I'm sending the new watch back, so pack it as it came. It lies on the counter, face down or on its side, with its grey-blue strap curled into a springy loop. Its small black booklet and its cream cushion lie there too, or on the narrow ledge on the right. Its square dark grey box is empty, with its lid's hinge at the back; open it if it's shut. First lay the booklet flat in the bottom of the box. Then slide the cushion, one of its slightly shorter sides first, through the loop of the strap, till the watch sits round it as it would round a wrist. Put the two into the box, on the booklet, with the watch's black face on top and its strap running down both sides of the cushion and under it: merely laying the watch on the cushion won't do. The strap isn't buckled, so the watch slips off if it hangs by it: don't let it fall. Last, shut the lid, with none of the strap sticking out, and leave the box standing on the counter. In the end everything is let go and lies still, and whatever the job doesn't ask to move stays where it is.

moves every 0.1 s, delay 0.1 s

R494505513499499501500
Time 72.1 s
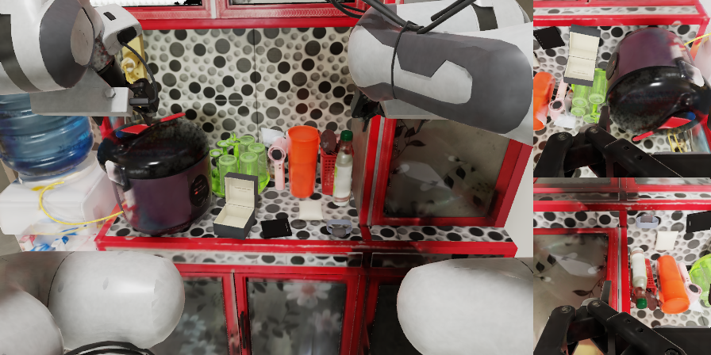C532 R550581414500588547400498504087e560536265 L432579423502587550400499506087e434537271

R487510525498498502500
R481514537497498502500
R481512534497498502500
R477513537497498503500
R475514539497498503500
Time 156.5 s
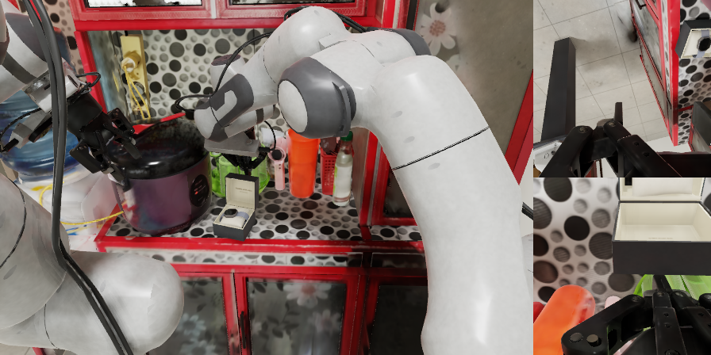C532 R481652492509598517406503533000e526546381 L428604425549587501527484595065e427513313

R492500486503500502500
R489496476502500502500
R490493466
R491490461502502502500
R493490457502502502500
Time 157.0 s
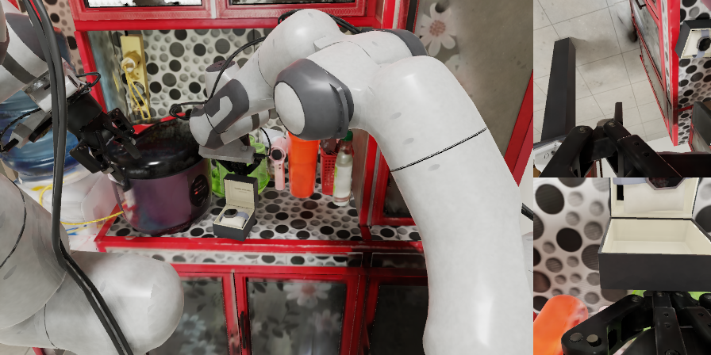C532 R478654489508598517405502531000e525546380 L428604425549587501527484595065e427513313

R494493455502502501500
R495496455
R496502456
R497507458
R499511462503501500500
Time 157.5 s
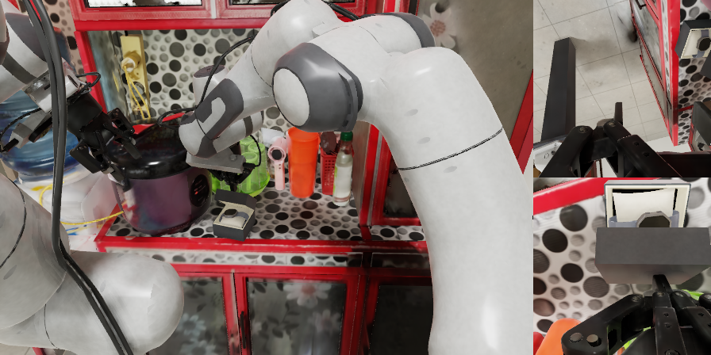C532 R472653477507598516405502533000e524539373 L428604425549587501527484595065e427513313

R500513466503500500500
R503512474503500501500
R504511480503500501500
R505508487503501501500
R505506491503501501500
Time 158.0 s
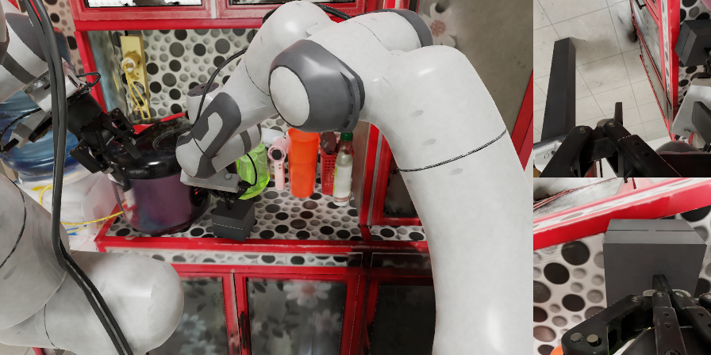C532 R470660467508598516405502532000e522538370 L428604425549587501527484595065e427513313

R505508492503501500500
R505512492
R505512493
R505513493
R505513493
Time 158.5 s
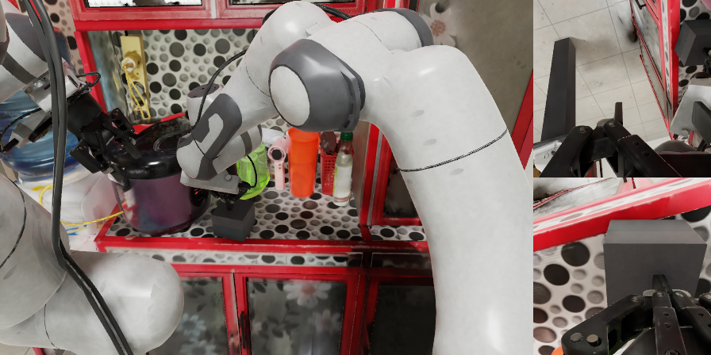C532 R470660467508598517406502533000e523537370 L428604425549587501527484595065e427513313

R505513493
R505502493
R505492493
R503480487502500501514
R502468482501500501500
R497457466498500502530
R493451450495500502520
R488448435492501503540
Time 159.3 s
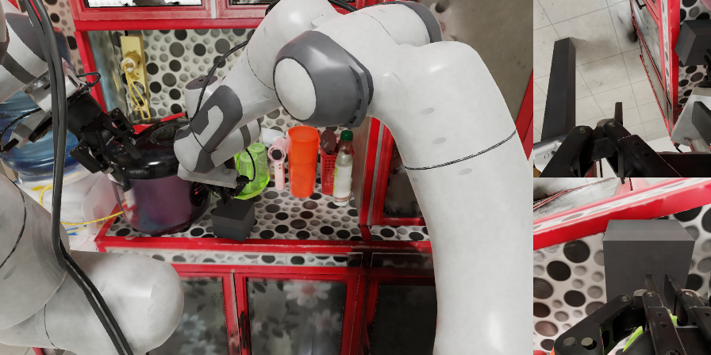C532 R468653465507598517405501532018e524534367 L428604425549587501527484595065e427513313

R486449425490501504539
R492463441493501503530
R500478460496501502521
R506491477498502501511
R508499486
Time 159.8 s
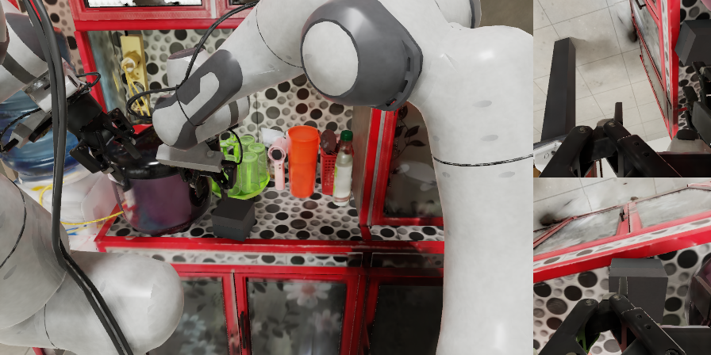C532 R462639448504600508405501531061e530525359 L428604425549587501527484595065e427513313

R507501489
R506499490
R504497492
R503496494
R501496498
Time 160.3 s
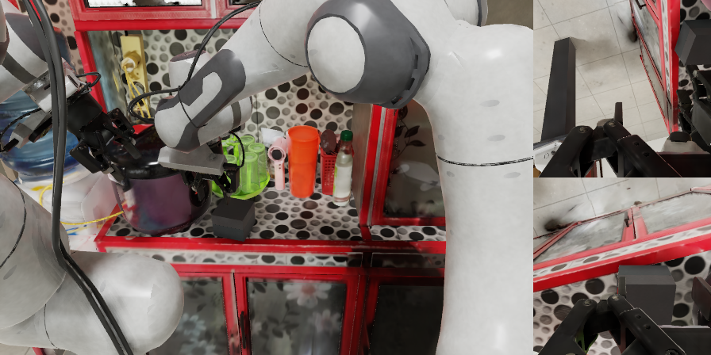C532 R464640445504600506406502533063e531524357 L428604425549587501527484595065e427513313

R501498500
R500500502
R499502503
R499502503
R499502503
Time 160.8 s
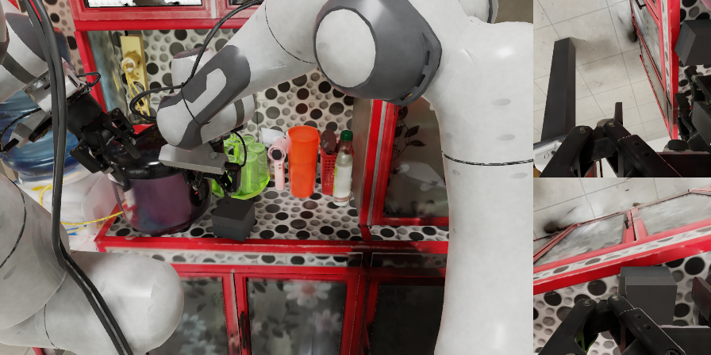C532 R464638444503600507406501533063e533523356 L428604425549587501527484595065e427513313

R499501503
R499501503
R499501503
R499501503
R499501502
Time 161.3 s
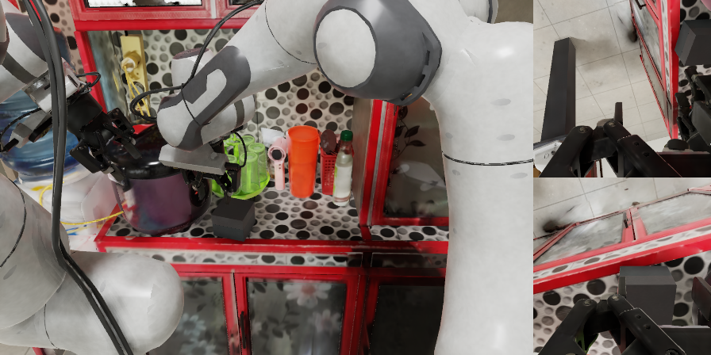C532 R464638444503600507406500533063e533523356 L428604425549587501527484595065e427513313

R499501502
R499501502
R499501502
R499501502
R498501502
R498500502
R499500502
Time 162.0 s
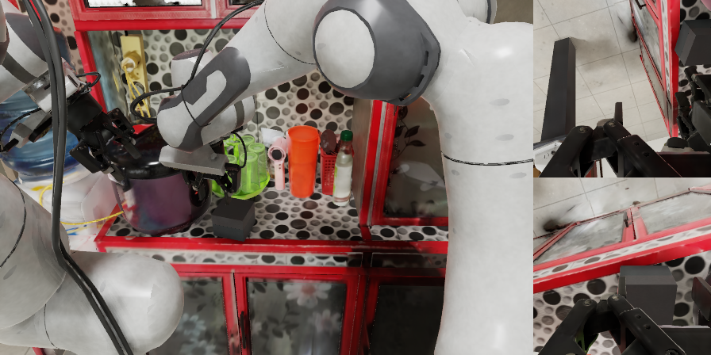C532 R464639444503600507406501533063e532523357 L428604425549587501527484595065e427513313

hold
hold
hold
hold
hold
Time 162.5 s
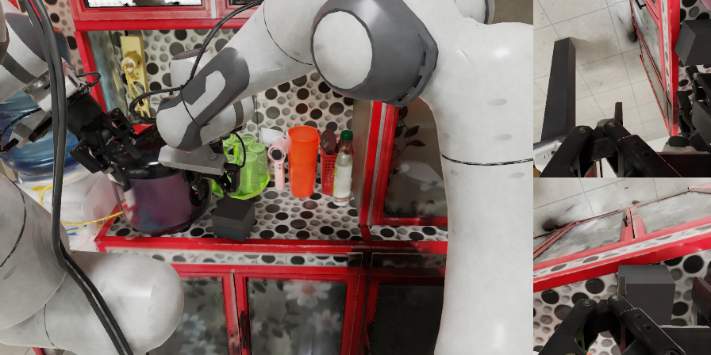C532 R464639445503600507406501533063e532524357 L428604425549587501527484595065e427513313

hold
hold
hold
hold
hold
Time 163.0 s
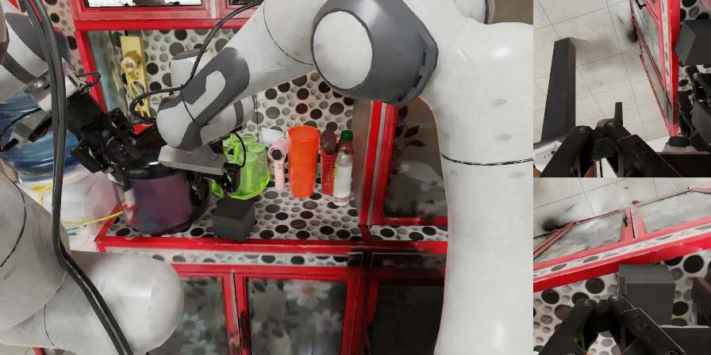C532 R464639445503600507406501533063e532524357 L428604425549587501527484595065e427513313

hold
hold
hold
hold
hold
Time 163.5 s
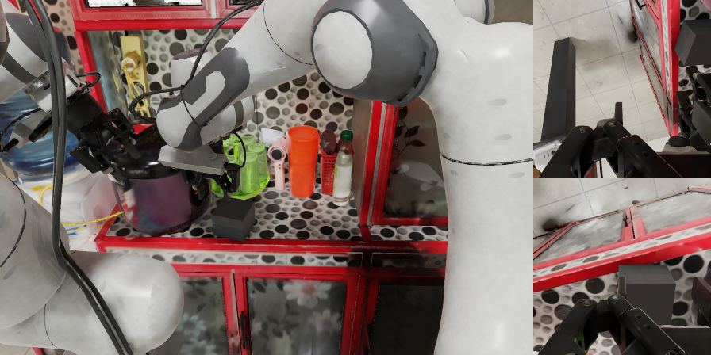C532 R464639445503600507406501533063e532524357 L428604425549587501527484595065e427513313

done
